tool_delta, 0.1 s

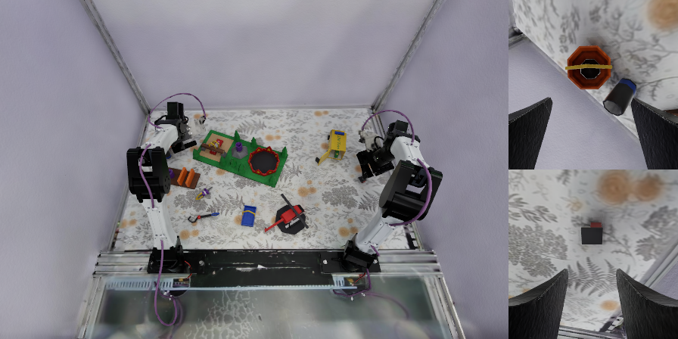R 447 881 494, -9 97 24, 94 1 34, 56. L -373 871 677, -22 82 52, 37 57 -73, 88. Camera 965, -2 86 51, 100 2 0

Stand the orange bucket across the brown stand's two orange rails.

R500500500500500500499 L499498503501500500501
